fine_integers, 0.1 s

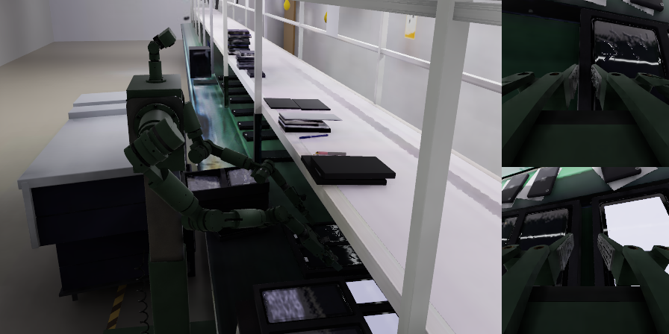R 643 -157 82, 68 14 -72, 0 -98 -19, 41. L 660 282 47, 59 -10 -80, 1 -99 13, 21. Camera 78 -1768 1087, 13 93 -34, 99 -14 0
64334,-15726,8238,-27612,1078,-10746,4144,65995,28183,4687,28722,678,9290,2103

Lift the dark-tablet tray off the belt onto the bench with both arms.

64552,-12867,8264,-27507,1194,-10639,4286,65979,28189,4668,28725,683,9283,0
